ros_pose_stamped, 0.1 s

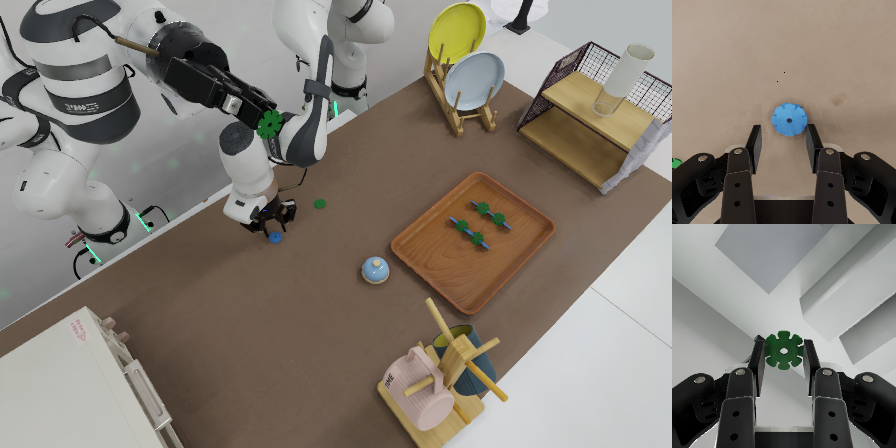R 560 -208 633, 100 5 6, 1 72 -69, 32. L 316 -106 29, 2 9 -100, -42 -91 -9, 42. Camera 877 -376 957, -42 36 -83, 65 76 -1
right_pose: {position: {x: 0.5601, y: -0.2082, z: 0.6327}, orientation: {x: -0.273, y: 0.628, z: -0.256, w: 0.683}}
right_gripper: {position: 0.0319}
left_pose: {position: {x: 0.3161, y: -0.1056, z: 0.0287}, orientation: {x: -0.976, y: 0.213, z: 0.002, w: 0.047}}
left_gripper: {position: 0.0420}

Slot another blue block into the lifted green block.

right_pose: {position: {x: 0.5592, y: -0.2046, z: 0.6342}, orientation: {x: -0.282, y: 0.628, z: -0.259, w: 0.677}}
right_gripper: {position: 0.0002}
left_pose: {position: {x: 0.3205, y: -0.1096, z: 0.0237}, orientation: {x: -0.975, y: 0.218, z: -0.010, w: 0.046}}
left_gripper: {position: 0.0414}
